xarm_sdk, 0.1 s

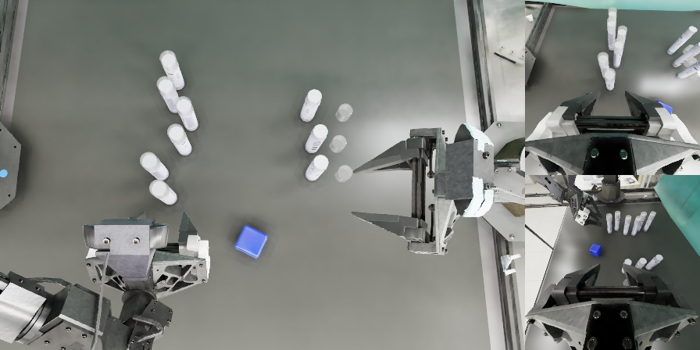R -45 -158 152, 8 85 -52, 100 -8 1, 49. L -81 122 82, 75 -1 -66, 0 -100 2, 52. Camera -137 -3 677, 21 -3 -98, 1 -100 4
right.set_servo_cartesian([-45.4, -157.5, 152.5, 179.1, -58.7, 86.0])
right.set_gripper_position(739)
left.set_servo_cartesian([-81.2, 121.6, 82.0, 178.1, -48.6, 1.6])
left.set_gripper_position(777)

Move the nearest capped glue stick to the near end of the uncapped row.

right.set_servo_cartesian([-45.5, -157.3, 152.1, 179.1, -58.7, 85.9])
right.set_gripper_position(753)
left.set_servo_cartesian([-59.8, 130.3, 62.2, 180.4, -50.1, 0.4])
left.set_gripper_position(690)
